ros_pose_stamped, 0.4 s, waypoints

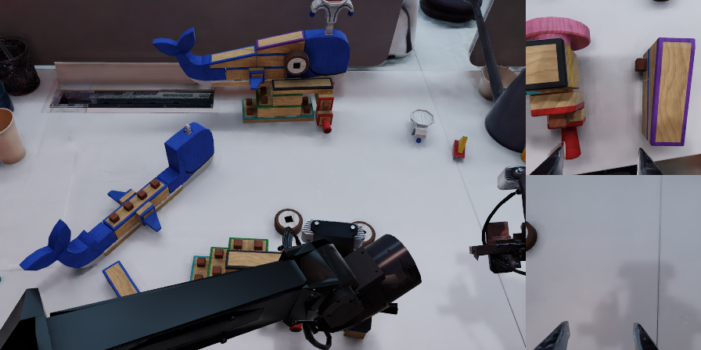R 343 -335 168, 57 5 -82, 10 -99 1, 40. L 283 -88 106, 45 -8 -89, -15 -99 2, 46. Camera 6 2 707, 64 0 -77, 1 -100 1
right_pose: {position: {x: 0.3427, y: -0.3352, z: 0.1679}, orientation: {x: -0.952, y: -0.049, z: -0.301, w: 0.012}}
right_gripper: {position: 0.0398}
left_pose: {position: {x: 0.2831, y: -0.0879, z: 0.1059}, orientation: {x: 0.970, y: -0.070, z: 0.232, w: 0.024}}
left_gripper: {position: 0.0462}

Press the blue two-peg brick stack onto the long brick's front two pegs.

right_pose: {position: {x: 0.3427, y: -0.3354, z: 0.1678}, orientation: {x: -0.952, y: -0.049, z: -0.301, w: 0.012}}
right_gripper: {position: 0.0393}
left_pose: {position: {x: 0.2825, y: -0.1458, z: 0.0886}, orientation: {x: 0.963, y: -0.077, z: 0.256, w: 0.021}}
left_gripper: {position: 0.0451}
